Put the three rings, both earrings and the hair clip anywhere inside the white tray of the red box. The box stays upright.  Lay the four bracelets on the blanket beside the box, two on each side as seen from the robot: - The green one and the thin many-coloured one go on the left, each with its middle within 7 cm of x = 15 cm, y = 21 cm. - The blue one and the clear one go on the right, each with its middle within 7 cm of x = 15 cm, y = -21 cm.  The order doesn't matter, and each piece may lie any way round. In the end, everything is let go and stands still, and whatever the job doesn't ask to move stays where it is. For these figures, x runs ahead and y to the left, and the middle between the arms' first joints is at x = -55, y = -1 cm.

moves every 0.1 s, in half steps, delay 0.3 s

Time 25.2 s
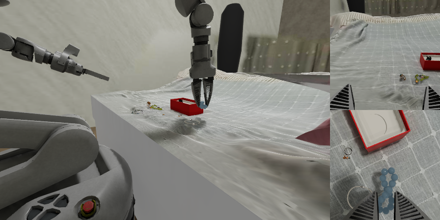C514 R545538419515599506599484506028e489428349 L418514471575538555557506418119e283457381

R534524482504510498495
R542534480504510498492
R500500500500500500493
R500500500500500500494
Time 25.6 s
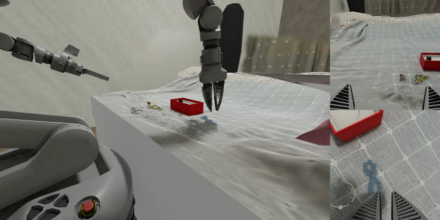C514 R555542413519598507598481497016e490432347 L418514471575538555557506418119e283457381

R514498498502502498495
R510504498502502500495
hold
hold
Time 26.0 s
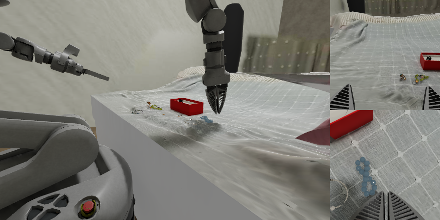C514 R558543411519598507598481494000e490434347 L418514471575538555557506418119e283457381

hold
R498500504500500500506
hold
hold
